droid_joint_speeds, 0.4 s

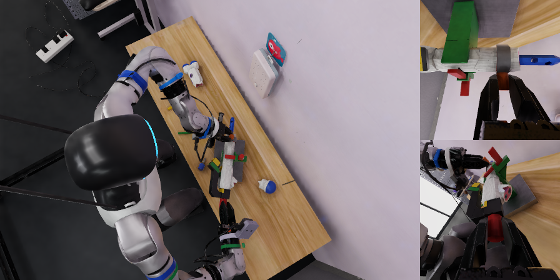R joints -15 -51 38 30 62 6 71, 213 -118 113, 18 96 -23, 66 -29 -69, 19. L joints -69 56 -98 -19 85 1 -39, 292 78 136, 61 -28 -74, 43 90 1, 15. Camera 148 -161 1067, 8 26 -96, 95 -30 0

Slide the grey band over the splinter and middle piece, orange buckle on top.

[0.00, 0.00, 0.00, 0.00, 0.00, 0.00, 0.00, 1.00, 0.00, -0.02, 0.00, -0.02, 0.00, 0.00, -0.04, 1.00]
